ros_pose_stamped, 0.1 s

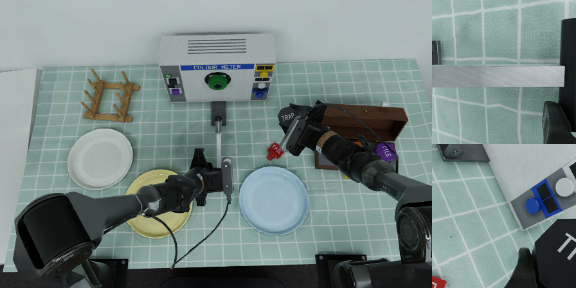R 381 -179 125, 76 45 -47, 65 -42 64, 50. L 262 32 40, 49 -23 -84, -87 -1 -50, 18. Camera 3 -5 858, 38 2 -92, 0 -100 -2
right_pose: {position: {x: 0.3812, y: -0.1786, z: 0.1252}, orientation: {x: 0.670, y: 0.534, z: 0.511, w: 0.068}}
right_gripper: {position: 0.0498}
left_pose: {position: {x: 0.2624, y: 0.0321, z: 0.0402}, orientation: {x: -0.660, y: 0.697, z: -0.261, w: 0.103}}
left_gripper: {position: 0.0179}

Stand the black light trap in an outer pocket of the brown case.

right_pose: {position: {x: 0.3689, y: -0.2045, z: 0.1167}, orientation: {x: 0.742, y: 0.458, z: 0.488, w: 0.043}}
right_gripper: {position: 0.0083}
left_pose: {position: {x: 0.2586, y: 0.0310, z: 0.0343}, orientation: {x: -0.660, y: 0.700, z: -0.258, w: 0.093}}
left_gripper: {position: 0.0000}
